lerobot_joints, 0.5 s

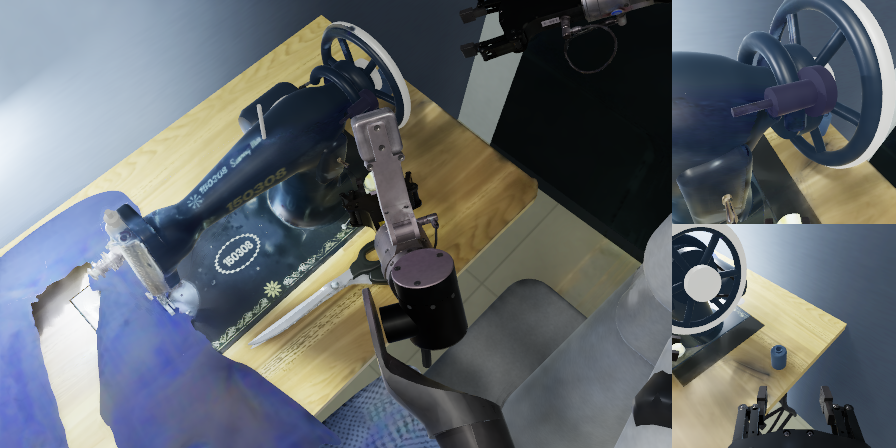R joints -12 30 -4 -121 15 38 28, 419 -118 113, 65 60 -47, 68 -73 1, 51. L joints 20 34 19 -124 -33 34 5, 373 104 38, 70 -45 -55, -46 -88 14, 27. Camera 93 433 783, 33 -31 -89, -69 -73 0
{"right_j1.pos": -12.4, "right_j2.pos": 29.6, "right_j3.pos": -4.2, "right_j4.pos": -121.5, "right_j5.pos": 15.2, "right_j6.pos": 38.2, "right_j7.pos": 28.4, "right_grip.pos": 72, "left_j1.pos": 20.0, "left_j2.pos": 33.7, "left_j3.pos": 19.2, "left_j4.pos": -123.6, "left_j5.pos": -33.3, "left_j6.pos": 34.2, "left_j7.pos": 5.3, "left_grip.pos": 38}

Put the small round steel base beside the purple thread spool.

{"right_j1.pos": -12.4, "right_j2.pos": 29.6, "right_j3.pos": -4.2, "right_j4.pos": -121.5, "right_j5.pos": 15.2, "right_j6.pos": 38.2, "right_j7.pos": 28.4, "right_grip.pos": 74, "left_j1.pos": -4.6, "left_j2.pos": 29.5, "left_j3.pos": 44.9, "left_j4.pos": -115.9, "left_j5.pos": -38.0, "left_j6.pos": 39.6, "left_j7.pos": 17.8, "left_grip.pos": 22}
